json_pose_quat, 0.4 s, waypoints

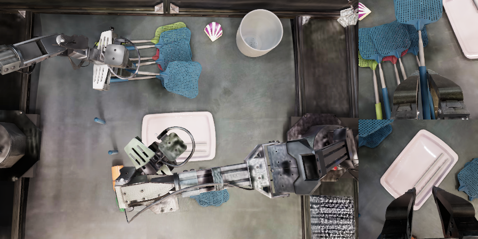R -16 -4 129, 34 -35 -88, -72 -69 0, 25. L 211 95 83, -9 -68 -73, -99 15 -1, 11. Camera 0 -9 854, 10 -4 -99, 1 -100 4
{"right": {"position": [-0.016, -0.004, 0.129], "rotation": [0.096, 0.890, -0.382, 0.229], "gripper": 0.025}, "left": {"position": [0.211, 0.095, 0.083], "rotation": [0.276, 0.605, -0.705, 0.245], "gripper": 0.011}}

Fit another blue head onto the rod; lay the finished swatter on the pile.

{"right": {"position": [-0.008, -0.008, 0.118], "rotation": [0.113, 0.856, -0.455, 0.219], "gripper": 0.026}, "left": {"position": [0.225, 0.103, 0.059], "rotation": [0.258, 0.658, -0.658, 0.261], "gripper": 0.000}}
